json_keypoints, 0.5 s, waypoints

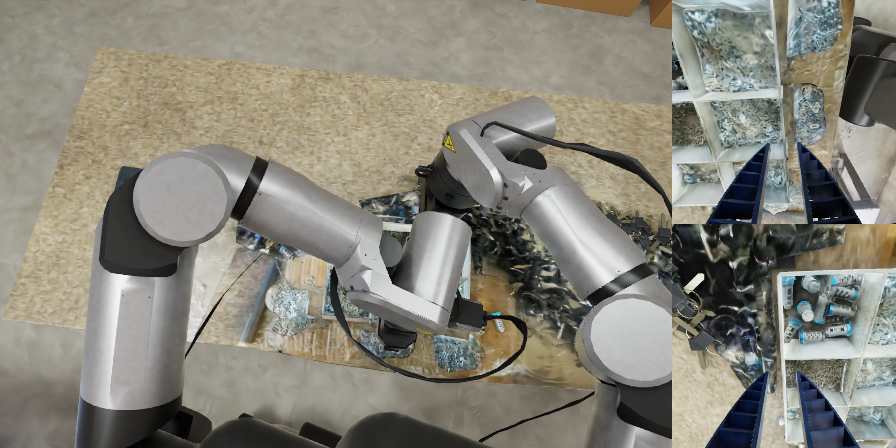R 465 6 75, -2 9 -100, -98 -21 0, 27. L 285 5 77, 0 1 -100, -97 -22 0, 27. Camera 129 62 845, 34 10 -94, 33 -94 2
{"right": {"points": [467.6, -4.7, 194.7, 487.8, 11.4, 75.1, 441.8, 1.6, 75.3]}, "left": {"points": [285.8, 4.7, 196.6, 262.6, 0.3, 76.6, 308.4, 10.7, 76.6]}}

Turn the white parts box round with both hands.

{"right": {"points": [466.6, 1.3, 164.2, 486.7, 16.9, 44.6, 440.5, 5.8, 44.8]}, "left": {"points": [286.6, 2.7, 165.1, 263.3, -3.5, 45.1, 309.3, 8.3, 45.0]}}
